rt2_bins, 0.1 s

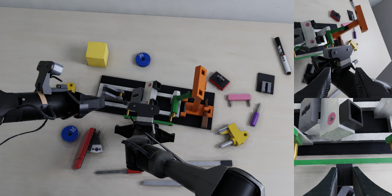R 308 17 50, 58 -4 -81, -7 -100 -1, 19. L 275 134 279, 37 -76 -54, -34 -65 68, 31. Camera -1 -14 951, 40 4 -91, 10 -99 0

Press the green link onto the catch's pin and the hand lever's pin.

0 128 128 128 128 128 128 255 128 128 128 128 128 128 174
